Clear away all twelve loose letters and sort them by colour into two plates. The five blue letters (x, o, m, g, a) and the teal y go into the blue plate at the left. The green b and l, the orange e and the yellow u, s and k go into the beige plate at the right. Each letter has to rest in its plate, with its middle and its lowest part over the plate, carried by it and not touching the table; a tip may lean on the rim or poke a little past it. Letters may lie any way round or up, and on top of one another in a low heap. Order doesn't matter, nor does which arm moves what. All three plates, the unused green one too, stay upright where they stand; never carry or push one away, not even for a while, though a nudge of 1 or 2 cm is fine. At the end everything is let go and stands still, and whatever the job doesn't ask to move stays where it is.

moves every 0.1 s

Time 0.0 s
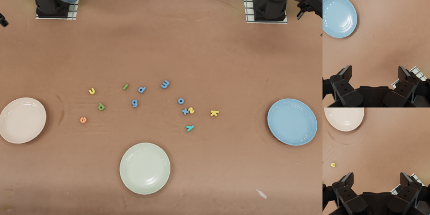C572 R359682389500600500428500570085 L620684381499600499429500570085

R503504496500499500463 L496503497500500500461
R506507492500499500463 L491505494500500500461
R515517482500498500464 L479513486500501500462
R522525474501498500480 L470518480500501500477
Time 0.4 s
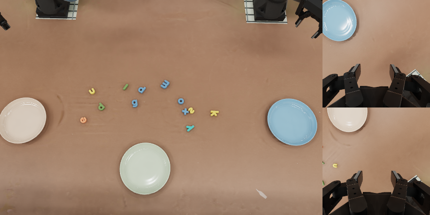C572 R361683386499600499428500569053 L617686379499600499429500570054

R532538463501497500495 L456527471501501500492
R536544456501497499500 L449532466
R540549452501496499500 L443537462501502499500
R541550452501495499500 L443537461
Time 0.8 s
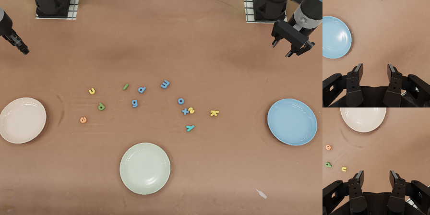C572 R375700368500600499424500566048 L597698365499600499430500572046

R541550452501495500500 L442536461
R540550452501495500500 L443536461500501500500
R540550452501496500500 L442537462500502500500
R540551453500495500500 L443538462501503500500
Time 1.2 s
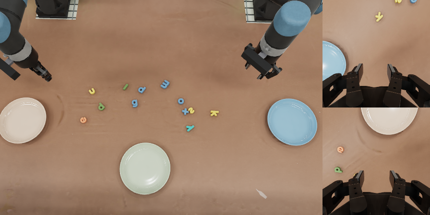C572 R389717350500600500421500561048 L576711350499600499432500573046

R539552453500496500500 L443538462
R539553453500495500500 L443538461501502499500
R537554455501496500500 L443539462
R536555457501496500500 L443540462500502499500
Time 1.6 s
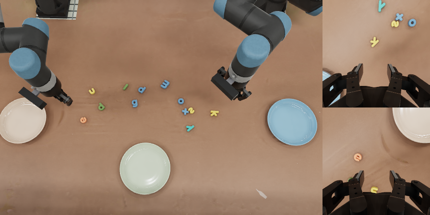C572 R403736333500600499417500556048 L555724336500600500433500575046

R530550465501497500500 L444541463
R524545472501497500500 L445542463500502500500
R515532484 L446544465
R510523490500498500500 L448545466501502500500
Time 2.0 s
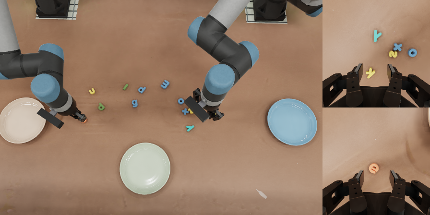C572 R411750323500600500416500554048 L535739322499600499435500576046

R504511497 L456542472
R502506499 L464537477
R501503501 L478527487
R501502502 L486520492500501499500
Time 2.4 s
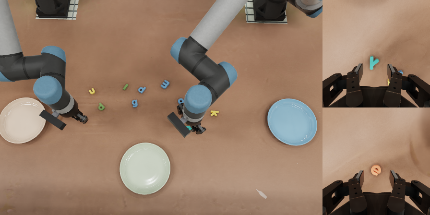C572 R412752322500600499415500553048 L524750314500600500436500576046

R500502502 L495511498
R500502501 L497506500
L499503501
L499502501
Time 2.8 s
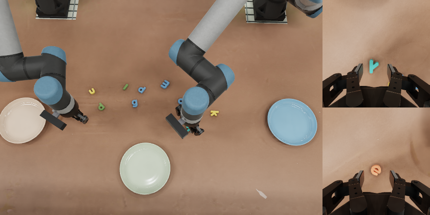C572 R412753322500600500415500553048 L523752314500600500436500577046

L500503501
L500502502
L500502501
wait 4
R501506501 L502506500
R502512500 L504511500
R502517500501499500500 L505516499
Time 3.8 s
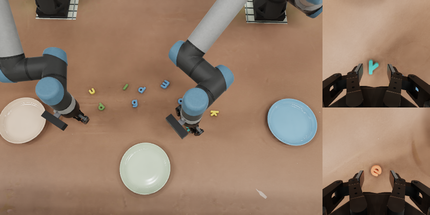C572 R412755322500600500415500553048 L523755314500600500436500577046

R502518500 L504517499500501500500
R501516500 L503516499
R501514500 L502513499
R500510500 L502509499
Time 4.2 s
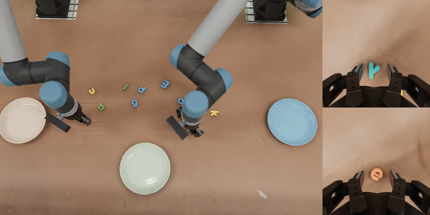C572 R412761322500600501415500552048 L523760314500600500437500578046

R500507500 L502507499
R500503500 L502504499
L502502499
R500501500500500500460 L501501499500500500460
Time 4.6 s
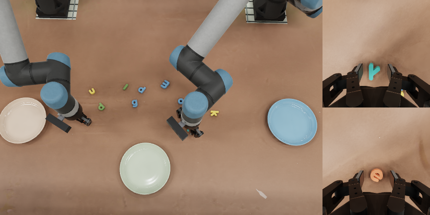C572 R412762322500600501415500552047 L524761314500600500437500578045

R500500500500500500460 L501500499500500500460
R500500500500500500460 L501500500500500500460
R500500500500500500468 L501500500500500500470
R500497500500500500478 L500496500500500500481
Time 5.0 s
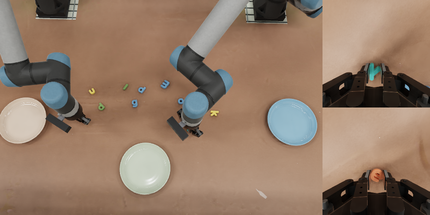C572 R412762322500600501415500552022 L524761314500600500437500578020

R500493500500500500478 L500493500500500500480
R500485500500500500478 L500485500500500500480
R500478499 L500478499
R501479498 L499478499
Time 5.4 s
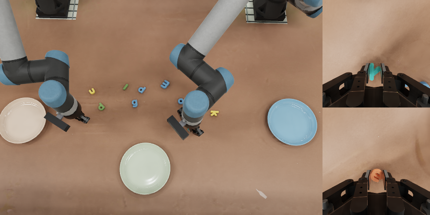C572 R412758323500600501415499552022 L524757314501600501437500578020

R501483497 L499482499
R501490497 L499489499
R500492497 L499492499
R500495498 L498495499
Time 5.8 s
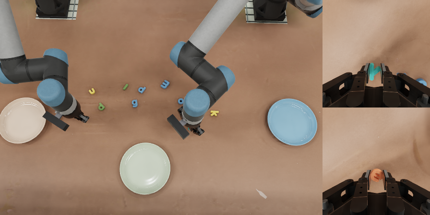C572 R412756323500600501415499552022 L524755314501600501437500578020

R500495498 L498495499
R500495498 L499496499
R500495498 L499498500
R500497498
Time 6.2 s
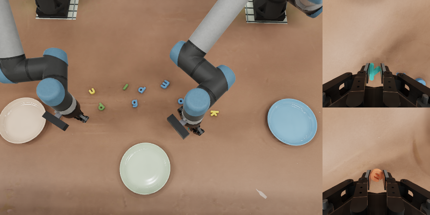C572 R412755323500600501415499552022 L524754314500600500437500578020

R500498499
hold
hold
hold
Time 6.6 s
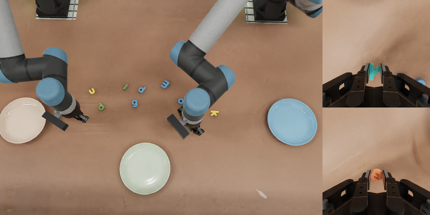C572 R412754323500600501415500552022 L524754314500600500437500578020

hold
R499495500 L501494500
R498490500 L503489500
R485481498 L517481501
R473476496 L530478502
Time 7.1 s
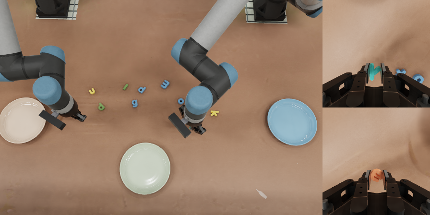C572 R410750322500600501415500552022 L527749314500600500437500578020

R451477493 L552480504
R439482491 L565486505
R427490490 L576494506
R426495491 L578498506
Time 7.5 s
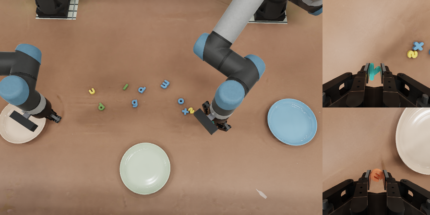C572 R391744319500600500415500552022 L546744315500600500437500578020

R425500492 L578501506
R425501492 L578501506
R425505492 L578501506
R426509491 L579501507
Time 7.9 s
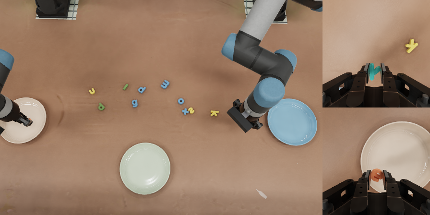C572 R363744316500600500415500552022 L574744317500600500437500578020

R436519492 L579501507
R446526494 L579502507
R466531496 L578502507
R478530498 L578502507
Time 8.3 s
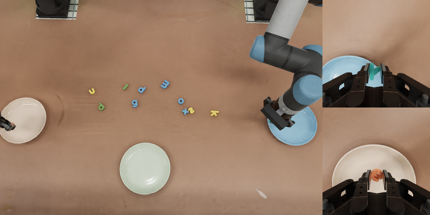C572 R343751314500600500415500552022 L602744319500600500437500578020

R491525499 L578504507
R495521500 L578506507
R499515501 L568515507
R499512502 L559522506
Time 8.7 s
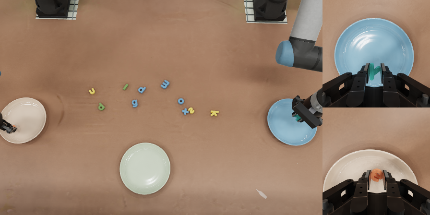C572 R341757313500600500415500552022 L632746321500600500437500578020

R500508503 L539529505
R500507503 L526530504
R500505503501500500514 L511526503
R500505502501500500512 L507521503
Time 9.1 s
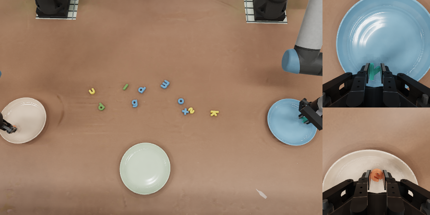C572 R340758313500600500415500552025 L641755322500600499437501578020

R500505502501500500512 L503515503
R500503502500500500506 L503513503
L502509503
L502507503
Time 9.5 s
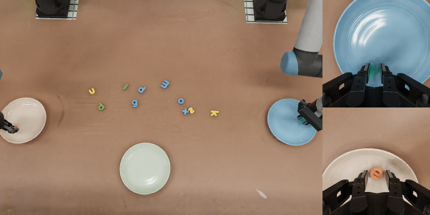C572 R340759314500600500415500552034 L641757322500600499437501578020

L502505503501500500514
L502504503501500500512
L501503502500500500512
L500502501500500500506
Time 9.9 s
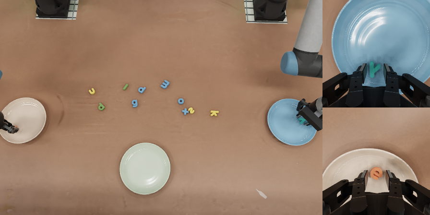C572 R341759314500600500415500552034 L641758322500600500437500578032

hold
hold
hold
hold
R501494500 L500494500
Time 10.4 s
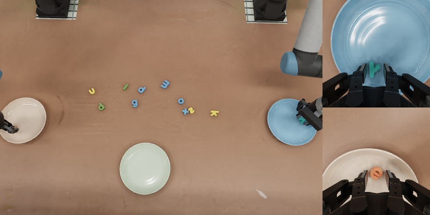C572 R340759314500600500415500552034 L641758322500600500437500578032

R501488500 L499488500
R509475503 L489475502500499500500
R516465506 L480465502
R537464514500500500510 L458464505500497500517
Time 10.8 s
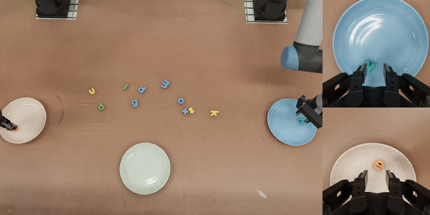C572 R344750315500600500415500552034 L637750324500600501436500577032

R552471521500500500510 L442470507499496500517
R567484527500500500509 L427483511499495500517
R570491529 L424490512499495500505
R573498530 L422496513500495500500
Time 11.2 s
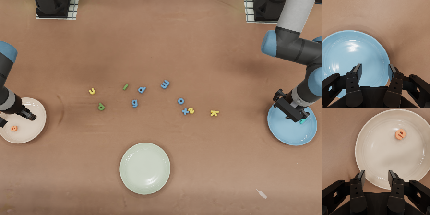C572 R364744323500600500415500552043 L615745327500600500432500574049

R573499530 L422497513500494501500
R573500530 L422498513500494501500
R572500531500501500500 L422498513499494500500
R572500531 L422498513499494500500
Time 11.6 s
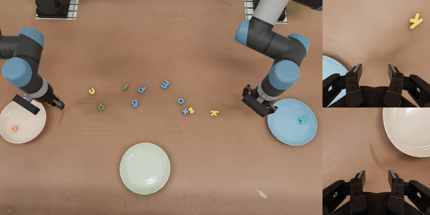C572 R394744335500600500415500553043 L583744332500600500426500567049

R573500531 L422499513500493500500
R573500530 L422499513500493500500
R573500531 L422499513500493500500
R572500531 L422499513500494500500
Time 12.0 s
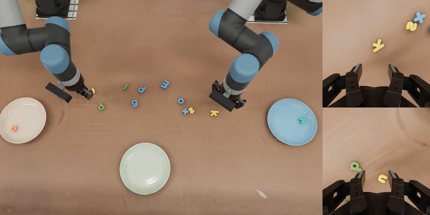C572 R420744346500600500415500553043 L555744337500600500421500561049

R572501531500501500500 L422500512500494500500
R571504529 L422503512500494500500
R570508529 L424506513500494500500
R558515524 L436512511500495500500
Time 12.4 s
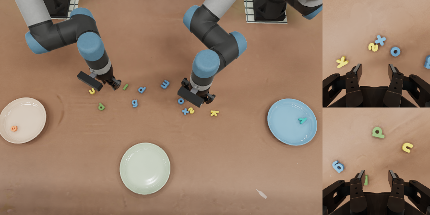C572 R445745356500600500416500554043 L528746341500600500416500554049

R547521519 L448516509500496500500
R527522510 L469518505
R515519506 L483515503500498500500
R504511501 L495509501
